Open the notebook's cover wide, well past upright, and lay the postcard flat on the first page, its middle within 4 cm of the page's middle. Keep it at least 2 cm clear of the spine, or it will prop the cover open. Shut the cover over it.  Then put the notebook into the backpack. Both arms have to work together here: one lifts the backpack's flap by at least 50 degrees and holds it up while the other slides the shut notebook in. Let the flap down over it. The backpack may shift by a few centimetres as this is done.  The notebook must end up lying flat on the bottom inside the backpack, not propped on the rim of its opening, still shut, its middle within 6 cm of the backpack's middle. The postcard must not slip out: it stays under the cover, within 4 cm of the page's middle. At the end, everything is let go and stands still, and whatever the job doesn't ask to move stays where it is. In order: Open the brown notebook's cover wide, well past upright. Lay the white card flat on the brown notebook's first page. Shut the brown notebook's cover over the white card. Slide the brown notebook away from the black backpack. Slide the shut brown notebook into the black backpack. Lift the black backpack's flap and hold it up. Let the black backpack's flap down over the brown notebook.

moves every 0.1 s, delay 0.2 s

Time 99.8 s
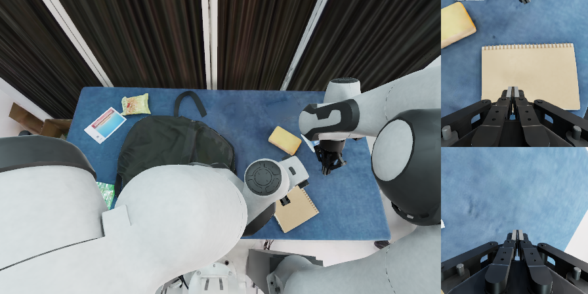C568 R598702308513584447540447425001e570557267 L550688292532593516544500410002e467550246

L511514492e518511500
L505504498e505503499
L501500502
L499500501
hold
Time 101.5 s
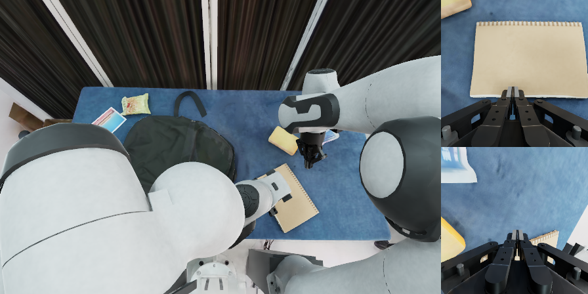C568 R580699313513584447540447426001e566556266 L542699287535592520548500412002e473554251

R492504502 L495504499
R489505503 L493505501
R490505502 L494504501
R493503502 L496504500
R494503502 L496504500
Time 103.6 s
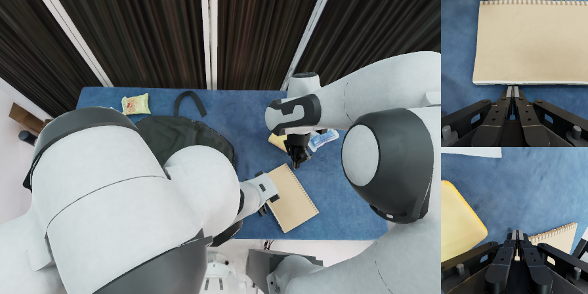C568 R572705315513584447540447425001e563560272 L536706287536591519548500412002e476558258

R500503501 L500503500
L500503501
L501503501
L501504501
L501504501
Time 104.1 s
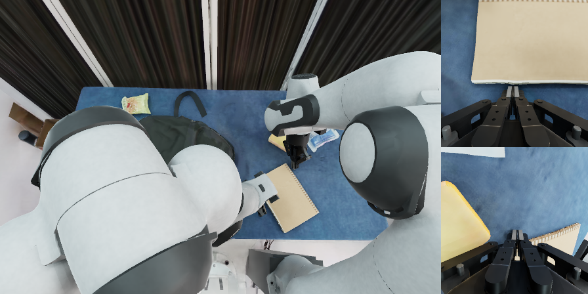C568 R572707315513584447540447425001e563560273 L536707287536591519548500412002e477559259

L500500500
hold
L500499500
hold
R497500498 L499500500
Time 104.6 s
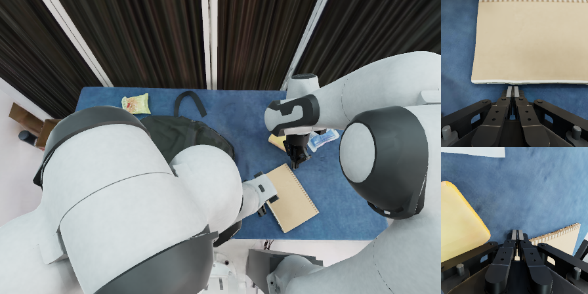C568 R572707315513584447540447425001e563560273 L536707287536591520548500412002e477559259

R493500496
R491500495
R491500495
R495500497 L500500500498500504499
R497500498 L501501501496500507499
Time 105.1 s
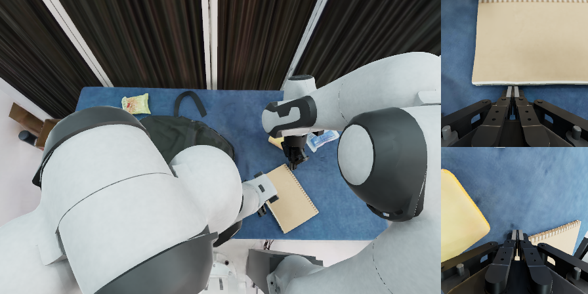C568 R570707314513584447540447426001e562560273 L536707287536591519548500412002e477559259

R496500497 L502501501494500510499
R495500497 L502501501495500510499
R495500497 L501499501498500505499
R495500497 L501497501
R495500497 L500494502502500495499
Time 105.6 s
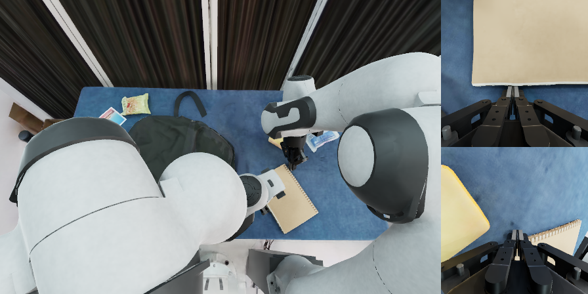C568 R570707314513584447540447425001e562560272 L536707287523596513548500412002e475556253

R496500498 L502492503503500494499
R497500498 L504487504504500492499
R497500497 L506484503504500492499
R497500497 L506486502503500494499
R496500497 L505489504502500497499
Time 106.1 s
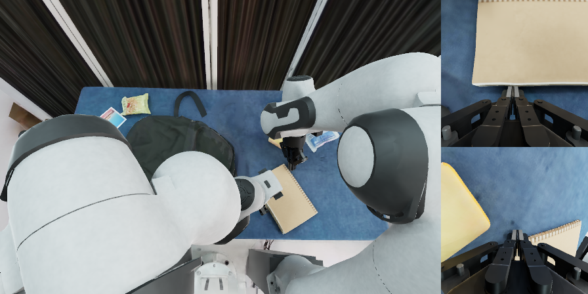C568 R569707314513584448540447425001e562560272 L536705287529595516548500413002e474555254

R496499497 L507491503
R496499497 L507489503501500498499
R496499497 L507489503501500497499
R496500497 L506491503
R496500497 L505492504
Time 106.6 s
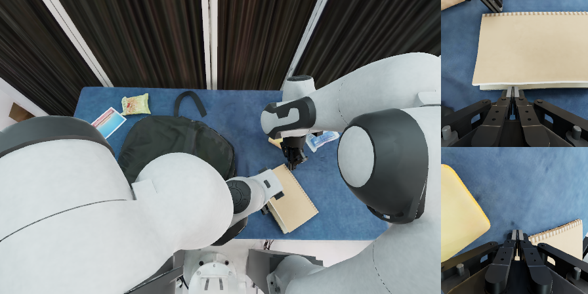C568 R569707314513584448540447425001e562560272 L537699288534592518548500412002e470553252

R497500498 L502492502501500499499
L501494499
L500498499
hold
hold
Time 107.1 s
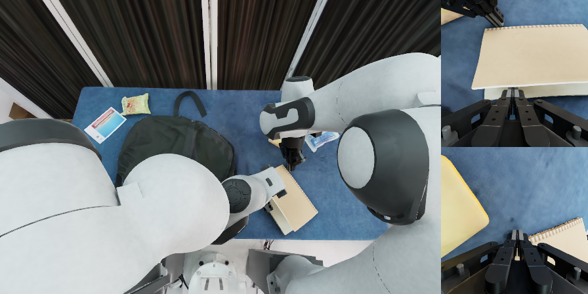C568 R568707313513584447540447425001e562560272 L539695289536591520548500412002e468552251

hold
L505493502500499499499
L509487503500498499499
L511482503500497500499
L511483501500497500499
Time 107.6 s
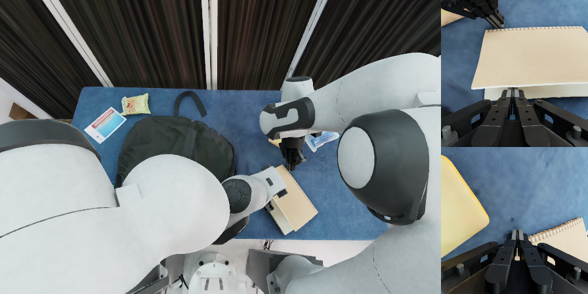C568 R568707313513584447540447425001e562560272 L540694289536591520549500413002e467551250

R507491504499502507499 L515481505
R514483508498504514499 L517479511501500499499
R519478508498506518499 L521478515
R516482504498505517499 L522481513501500499499
R508488497497505517499 L524485514
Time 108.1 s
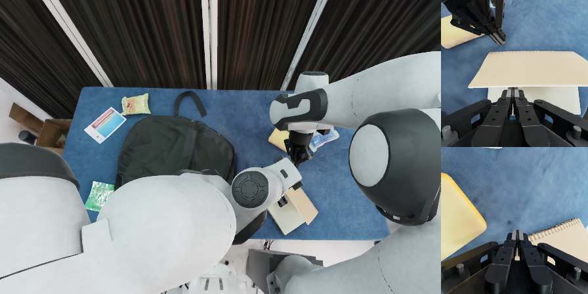C568 R572702315500584446544452424001e566559270 L548683293537590522552500414002e464549243

R509488496497505517499 L526487515501500499499
R513488496497506517499 L527491518
R513489496498506516499 L527494518501500499499
R511489495497506516499 L528498517
R511489495497505517499 L529500517501500499499
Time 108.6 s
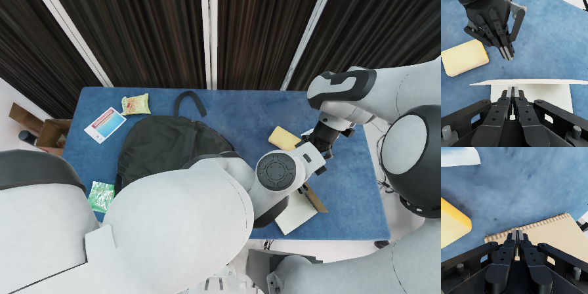C568 R579695313469577445549463421001e575559269 L561676301539589524552500415002e468550242

R512488496497505517499 L529504517
R513489496498506517499 L529506517
R507493498499503510499 L511492507499500500514
R502498500 L495474497
R496501502 L486474492
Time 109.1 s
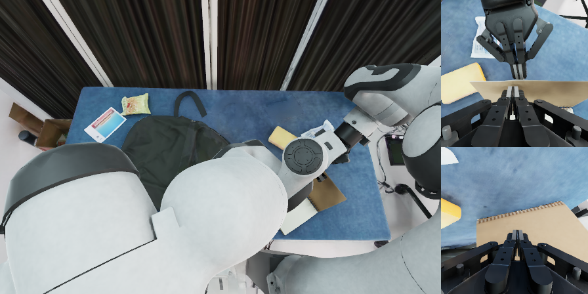C568 R584689310444563446550474417001e584562270 L574676308540588525552500415002e477555246

R507501506 L482480489500500501507
R520501510 L481485489501500501505
R519500510 L483484488
R514503508 L482483490499500500517
R511505507 L484489493500500501517
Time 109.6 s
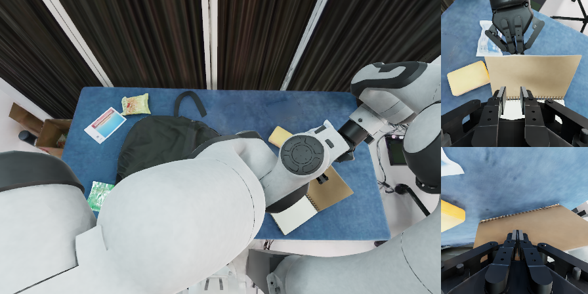C568 R588689312442562447549475417001e586563271 L569666305540588525552500415021e467549242

R513505508 L486488491500500500514
R511504506 L487488492500500500505
R509505505 L493495497
R508506504 L498499499
R507507504
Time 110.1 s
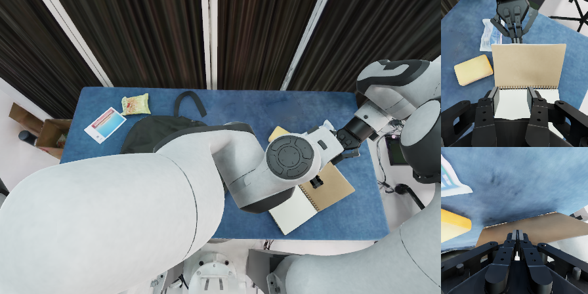C568 R594691316442562447549475417001e589568275 L562658301541588524552500414038e454545240

R506505503
R506504503
R506504503
R506505503
R504504501
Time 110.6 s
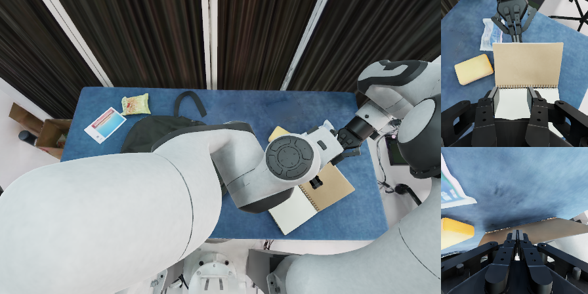C568 R597693318442562447550475417001e591571277 L561658301541588524552500414038e453545240

R502502500
hold
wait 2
L497501504e500500501
L488504517500499503500e501501502
L475508535500497506500e502501505
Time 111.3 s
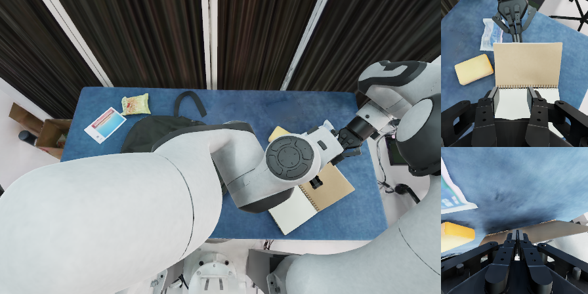C568 R598695318442562447550475417001e592572278 L561658301540588524552500414038e453545240

L462511550500495509500e503502508
L450513559498494510500e504502510
L436516564496494512500e503503513
L423517566494494512500e502504516
L412518563492494512500e499504520
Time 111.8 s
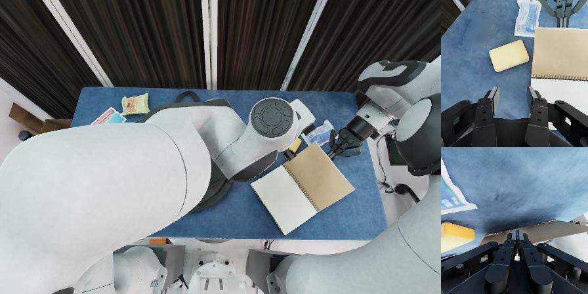C568 R598695318442562446550475417001e592572278 L542664324525593526558506419038e454546244

L403518555490494510500e496505522
L394517547487494508500e493505524
L388516537485494505500e490506525
L393514523485495502500e487506524
L397513511485496499500e484507524
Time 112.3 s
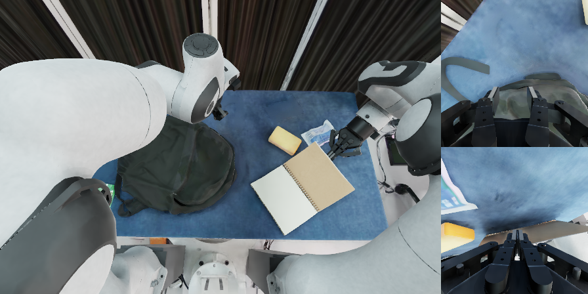C568 R598695318442562446550475417001e592572278 L490674353504599510567505426038e452549255

L400511501485496495500e480507523
L408508493487496492500e477507520
L419506487489496490500e476507517
L430505483491496489500e476507514
L439503482493497488500e477507512
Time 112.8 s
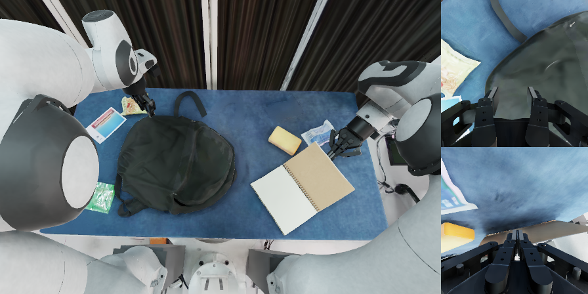C568 R598695318442562446550475417001e592572278 L435680355510598484574482435038e442552266

L450501483496498489500e479506508
L463500486498498491500e483504505
L476500490499498493500e488503503
L488500495499499495500e493502502
L498500499e498501501
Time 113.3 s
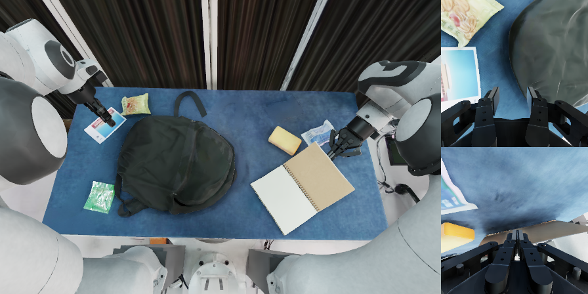C568 R598695318442562446550475417001e592572278 L407681346527593476573463442038e431555271

L503499502
L503499501
hold
hold
hold
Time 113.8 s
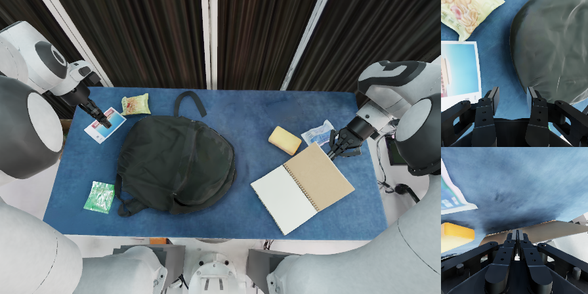C568 R598695318442562446550475417001e592572278 L405681345530592475572461442038e430555272

hold
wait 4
L502515500
L503530500
L503532501501501500500
L503530502
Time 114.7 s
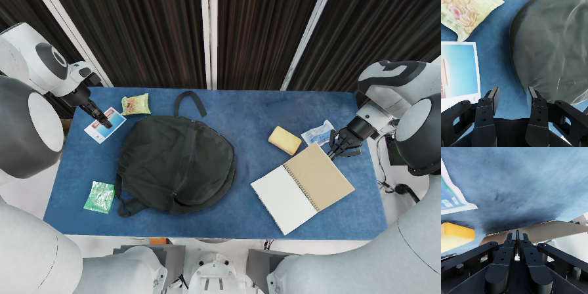C568 R598695318442562446550475417001e592572278 L405684344531592475571460442038e430556273

L503527502
L502528500
L502524501
L501514502
L500511501
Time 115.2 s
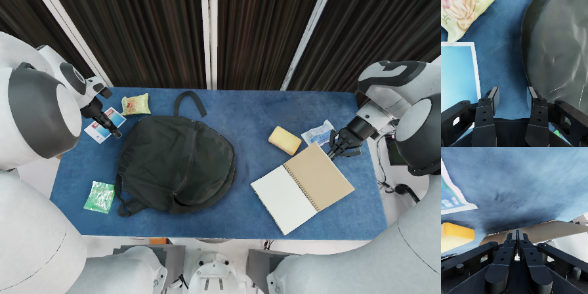C568 R598695318442562446550475417001e592572278 L407700344530592475571461442038e430562281

L500513501
L500509502
L499505503
L497503504
L497504504
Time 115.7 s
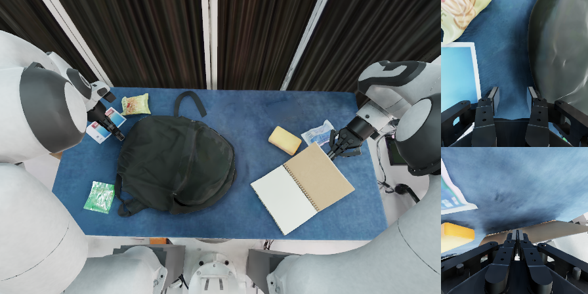C568 R598695318442562446550475417001e592572278 L407705344530592475571461441038e430564284

L497505504
L497504503
L496503504
L496503505
L490503509
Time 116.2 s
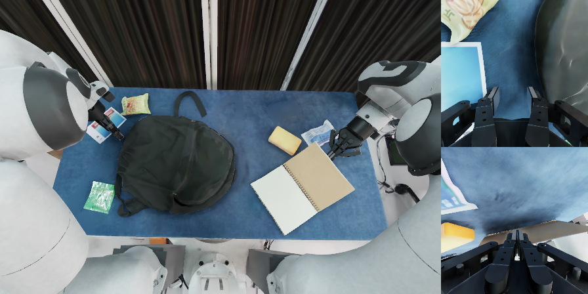C568 R598695318442562446550475417001e592572278 L406706345530592475571461441038e429566285

L485503513
L482502515
L483502514
L483502514
L482503514
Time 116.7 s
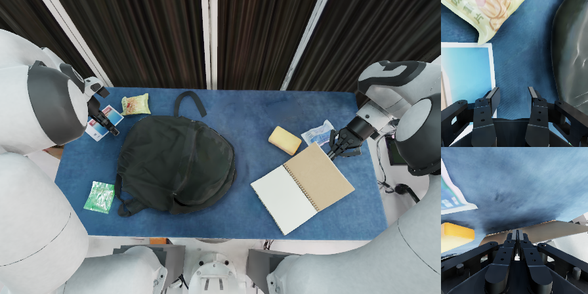C568 R598695318442562446550475417001e592572278 L400706350531592476571461442038e427569288

L482503514
L483503513
L483502513
L483502514
L482502514
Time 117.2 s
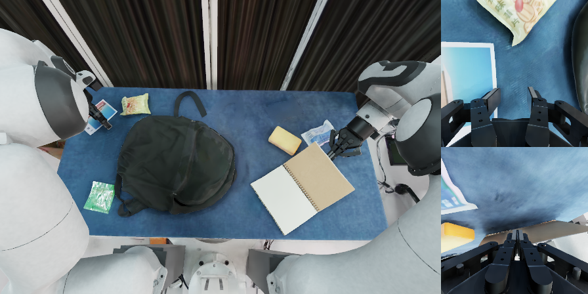C568 R598695318442562446550475417001e592572278 L392706357531592476571461441038e423575292

L482503514
L482503513
L483502513
L483502513
L483502514
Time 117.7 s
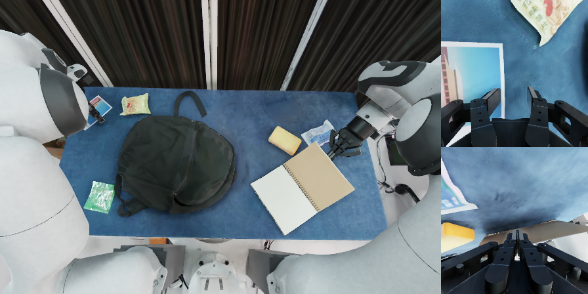C568 R598695318442562446550475417001e592572278 L384706363531592476571461441038e420580296

L482503514
L482503513
L485503511
L489502508
L495496504
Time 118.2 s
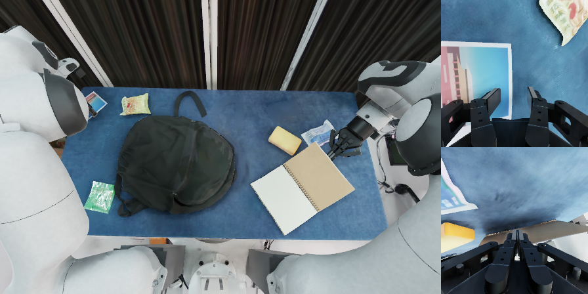C568 R598695318442562446550475417001e592572278 L376706370531592476571461441038e415588299

L498490501
L492480503501493496500
L483474507501487491500
L484484505501491493500
L494497502500498498500
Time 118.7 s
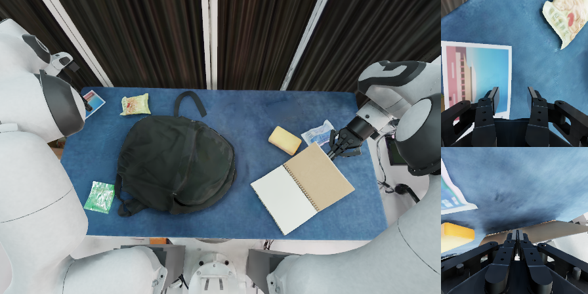C568 R598695318442562446550475417001e592572278 L374702373532592477572460444038e413589299

L508506503
L504503502
L495499498
L496499498
L502500501
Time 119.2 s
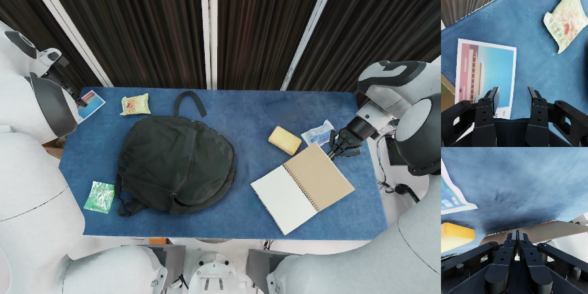C568 R598695318442562446550475417001e592572278 L370698374540590481574457449038e409591298

L502501501
hold
L498501499
hold
hold
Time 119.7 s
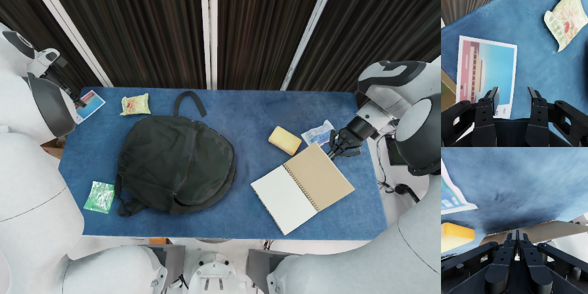C568 R598695318442562446550475417001e592572278 L369698374540590481574456449038e409591298

hold
hold
L494500499500494495500
L488499498501487491500
L483500496502484488500
L484501496501485488500
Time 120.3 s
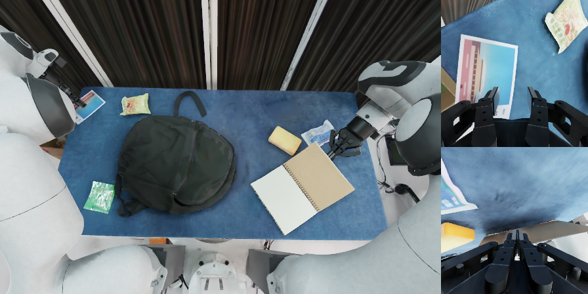C568 R598695318442562446550475417001e592572278 L369698374541589482575455451038e408591298

L489501499501486489500
L487501499501486489500
L486500497502485489500
L486499497502485489500
L486501498501485489500
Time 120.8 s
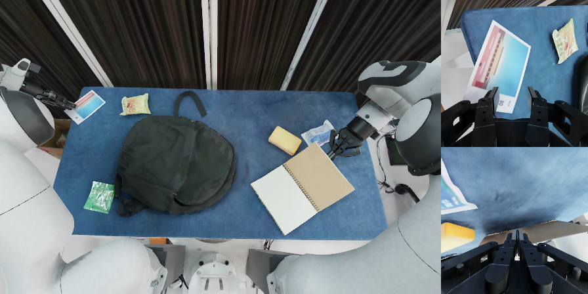C568 R598695318442562446550475417001e592572278 L360699371563578500575439474038e395597293

L487500498501486489500
L485500498502485489500
L485500497502485489500
L486500497501485489500
L487501498501486489500
